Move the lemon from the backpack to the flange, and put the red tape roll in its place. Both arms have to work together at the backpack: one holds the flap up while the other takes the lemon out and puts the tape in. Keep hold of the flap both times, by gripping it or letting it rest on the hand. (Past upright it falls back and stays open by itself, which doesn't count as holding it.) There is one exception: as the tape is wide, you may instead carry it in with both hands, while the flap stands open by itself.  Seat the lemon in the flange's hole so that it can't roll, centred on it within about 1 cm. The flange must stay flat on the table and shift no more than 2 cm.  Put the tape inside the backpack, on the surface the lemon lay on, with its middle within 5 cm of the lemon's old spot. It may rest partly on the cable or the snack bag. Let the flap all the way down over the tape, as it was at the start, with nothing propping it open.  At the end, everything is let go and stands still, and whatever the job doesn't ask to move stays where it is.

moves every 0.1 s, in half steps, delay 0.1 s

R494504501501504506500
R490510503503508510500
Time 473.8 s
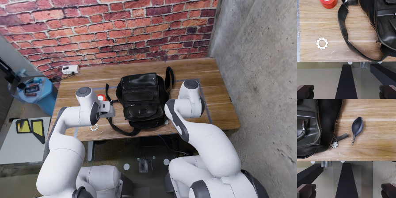C559 R548731368500600498600501508079e558641256 L425727357501600497600500508078e434641243

R473524505505520527500
R461538506505530541500
R447556504506540555500
R437570505507546565500
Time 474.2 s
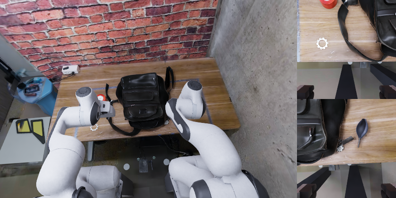C559 R544733370484599503599516497078e560641257 L425727357501600497600500508078e434641243

R429576506508550569500
R429578506508550571500
R431578504506550569500
R433578504506550569500
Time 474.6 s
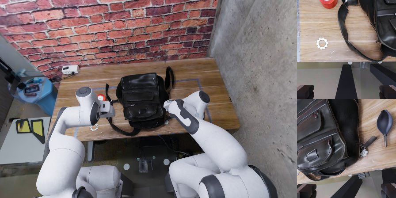C559 R535740372454588515585548477078e567640261 L425727357501600497600500508078e434641243

R435578505506550567500
R437578507505550565500
R437578509504552567500e497480649
R434580514506556569500e446474655
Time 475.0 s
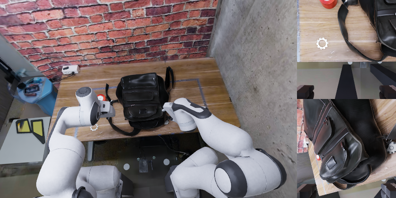C559 R525749372432566531556575464078e578639273 L425727357501600497600500508078e434641243

R439574525508556567500e406472654
R444570536511556564500e375474661
R461566542510550550500e368480650
R478564538506538531500
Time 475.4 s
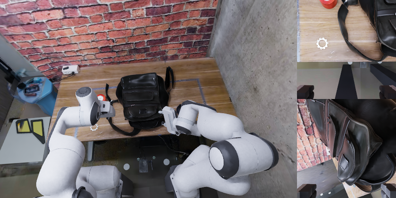C559 R514755373423535553511590457078e572637289 L425727357501600497600500508078e434641243

R491554523503522512500
R496536514502512504500
R497518512502508502500
R497508512502506502500
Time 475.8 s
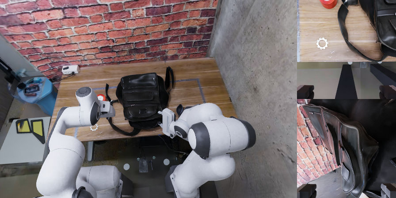C559 R513761375425530559502590457078e561636301 L425727357501600497600500508078e434641243

R497506510
R499506506
R499508506
R499508506
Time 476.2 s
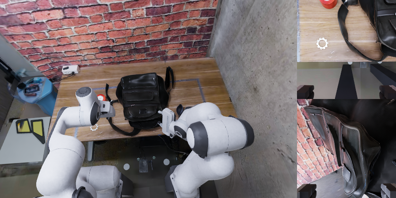C559 R513761376426529560500590457078e560636302 L425727357501600497600500508078e434641243

R498508504
R498508504
R498508504
R498508504
R498508504
R498508504
R500508504
R500506504
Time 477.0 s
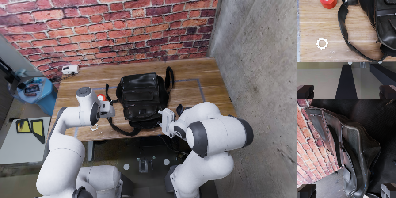C559 R512761376426529561500590457078e559636302 L425727357501600497600500508078e434641243

R502504502
hold
hold
hold
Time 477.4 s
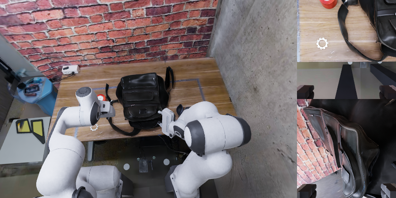C559 R512762376426529561500590457078e558636303 L425727357501600497600500508078e434641243

hold
R493506509
R488514517
R481518526
R476522533
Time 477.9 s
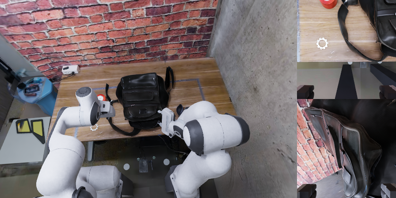C559 R512762378427528562499591458078e555637305 L425727357501600497600500508078e434641243

R473520539
R471516541
R474512537
R476508531494498501500
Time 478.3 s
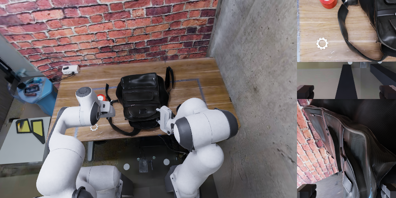C559 R509764383427528562501592460078e549638309 L425727357501600497600500508078e434641243

R482506520494500503500
R489504509494500503500
R492498503494500503500
R494490499494500503500
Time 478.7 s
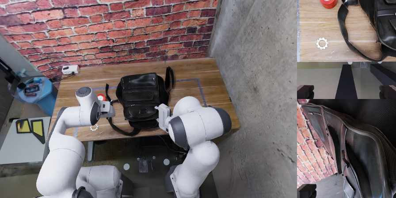C559 R507764386427529562502592460078e545639311 L425727357501600497600500508078e434641243

R494478501492500503500
R496466502489500505500
R498446504487500505500
R498430504487498505500
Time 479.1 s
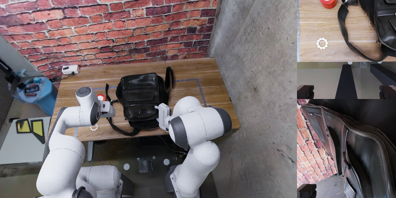C559 R507764387428530562502591458078e548638309 L425727357501600497600500508078e434641243

R501410508485496506500
R502394514485492510500
R505384525482490512500
R508380533482490514500
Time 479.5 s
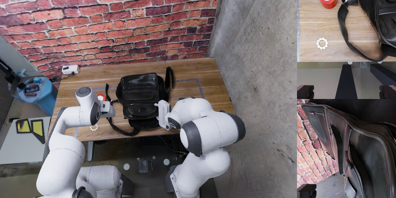C559 R506755388425535557503587451078e557636303 L425727357501600497600500508078e434641243

R511382542482490514500
R515386546480488514500
R516394552481488512500
R518400556479488512500
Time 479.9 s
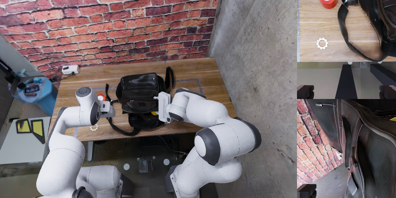C559 R505741394419535547501582442078e566636297 L425727357501600497600500508078e434641243

R517406560477490511500 L513508508
R518410567475490511500 L526516515
R518414573475492509500 L557534533500502500500
R517420576475492509500 L583550548500504500500
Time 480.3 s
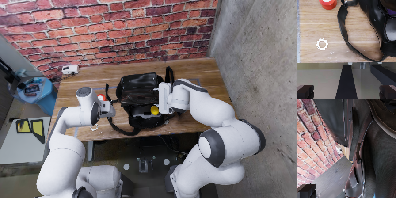C559 R505731401415535539501575434079e569636296 L425727358500600499600500507078e434641244

R517434580473492507500 L606568559
R514446586470494503500 L615578564496504498500
R514458590468496498500 L615580568494502495500
R513466594468498494500 L615576572494502495500
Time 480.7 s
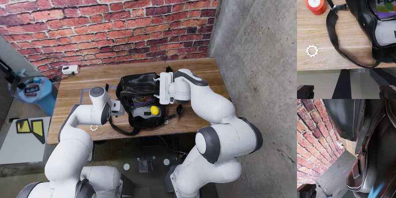C559 R505719412410533530498564424079e564636300 L440736365499600501600501503078e434637255

R512476588471498493500 L612574573494502495500
R512482584471498491500 L614572574494502495500
R516490572475498489500 L609570569494502495500
R519496565477500489500 L603566566494500495500
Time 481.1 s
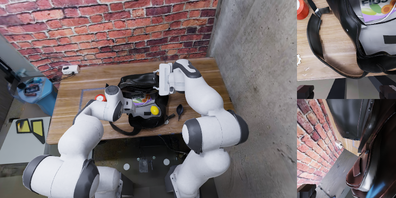C559 R504715423410536524499554416079e555637307 L455745374499600502600501500078e435635271

R522498551481500490500 L580554554494500497500
R525500541485502492500 L561544543
R529500528489502493500 L539532531
R530498518491502493500 L524522521
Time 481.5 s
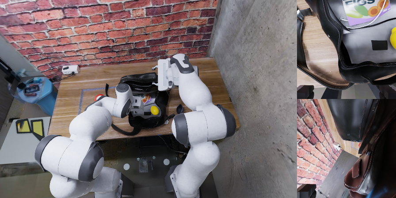C559 R502715429411539522500549413079e548639312 L466751380502600500600498500078e437635284

R531496510493502495500 L515514514
R532494506494502495500 L511510509
R532494506494502495500 L509508505
R532494506494502495500 L507508505
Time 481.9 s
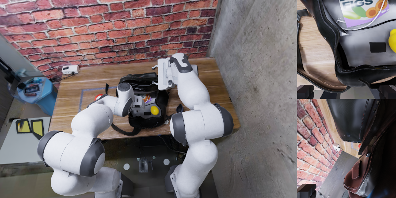C559 R502715430411539522500549413079e547639313 L466751381502600499600498500078e437636286

R532494506494502495500 L508510503
R532494506494502495500 L508510503
R532494506494502495500 L508510503
R528494503 L508510503
R518494502 L508510503
R506496499 L508510503
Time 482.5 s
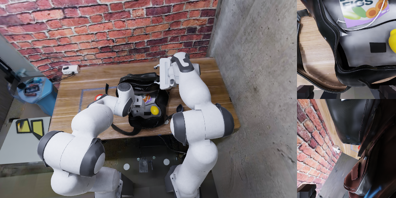C559 R507715431412542522500547412079e547639313 L467751381501600500600499500078e437636287

R498498496 L506508505
R494500495 L504506504
R494498495 L502502504
R494498495
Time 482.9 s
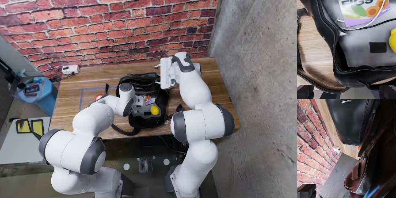C559 R507715431412542522500547412079e548639313 L468753382501600499600499500078e437636288

R496498496
R496498496
R496498496
R496498496
R496498496
R496498496 L513506506504498498500
R496498498 L531514510508496499500
R498498498 L566532520512492499500
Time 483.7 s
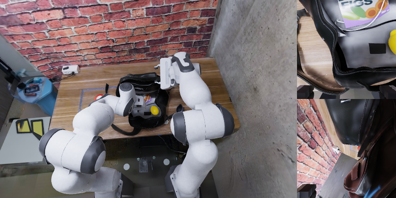C559 R506715430412542521501547412079e547639313 L469753383501600501600499501078e438636290

L598548525516490498500
L625564535518488498500
R502496498 L642574543519486496500
R502496498 L636574546515486496500
